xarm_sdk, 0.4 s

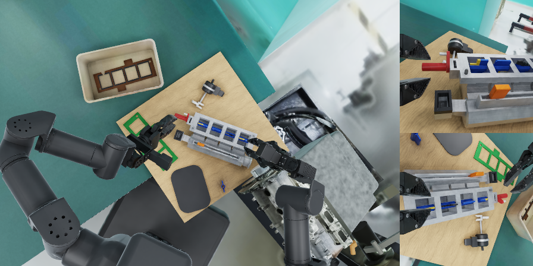R 464 -107 171, -1 61 -79, 100 4 2, 21. L 396 177 121, 71 -23 -67, -70 -14 -70, 32. Camera 356 33 1532, 4 3 -100, 50 -87 0
right.set_servo_cartesian([463.9, -107.4, 170.5, 178.6, -37.5, 93.4])
right.set_gripper_position(165)
left.set_servo_cartesian([396.3, 176.8, 120.5, -133.7, -14.8, -94.1])
left.set_gripper_position(248)

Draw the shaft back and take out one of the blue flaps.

right.set_servo_cartesian([470.2, -93.2, 161.9, 179.4, -36.7, 97.8])
right.set_gripper_position(156)
left.set_servo_cartesian([397.2, 176.8, 120.2, -133.8, -14.7, -94.0])
left.set_gripper_position(253)
